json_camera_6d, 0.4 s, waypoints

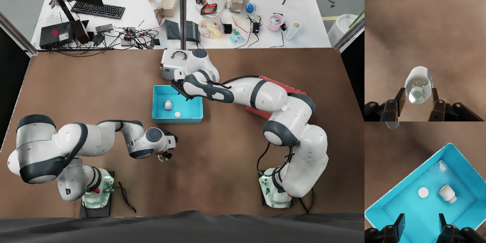R 8 -149 1229, -20 45 87, -76 -63 15, 55. L -116 189 1228, 2 37 93, 83 51 -22, 44. Camera 1315, -1 -37 -93
{"right": {"position": [0.008, -0.149, 1.229], "rotation": [-0.614, 0.634, -0.470, -0.763, -0.629, 0.147], "gripper": 0.055}, "left": {"position": [-0.116, 0.189, 1.228], "rotation": [0.559, -0.773, 0.300, 0.829, 0.513, -0.223], "gripper": 0.044}}

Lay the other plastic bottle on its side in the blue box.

{"right": {"position": [0.016, -0.137, 1.214], "rotation": [-0.617, 0.609, -0.498, -0.754, -0.638, 0.153], "gripper": 0.055}, "left": {"position": [-0.119, 0.189, 1.227], "rotation": [0.563, -0.768, 0.304, 0.827, 0.520, -0.215], "gripper": 0.044}}
